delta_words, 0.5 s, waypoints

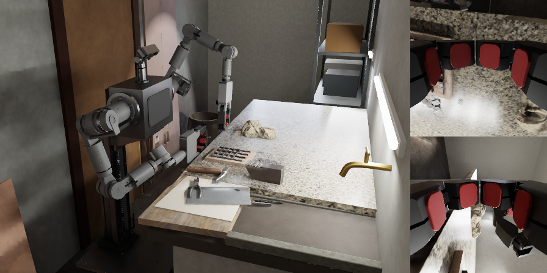R 4 757 2081, 40 0 91, 1 -100 0, 1. L 102 730 2066, -4 99 -15, 29 15 94, 0. Camera 798, 0 34 94, 100 0 0

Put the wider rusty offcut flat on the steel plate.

R left 3 up 26 near 21 ccw 1 close 1 L right 15 up 9 near 4 tipright 1
